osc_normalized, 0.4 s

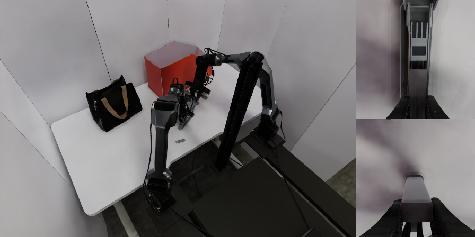R 339 -116 102, -14 27 -95, -92 -40 2, 23. L 290 -2 43, -12 -7 -99, -90 -41 14, 12. Camera -331 437 992, 53 -35 -78, -55 -84 0

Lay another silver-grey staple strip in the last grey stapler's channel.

[0.000, 0.000, 0.000, 0.000, 0.000, 0.000, 0.66, 0.001, 0.013, 0.052, -0.004, -0.016, -0.011, 0.41]
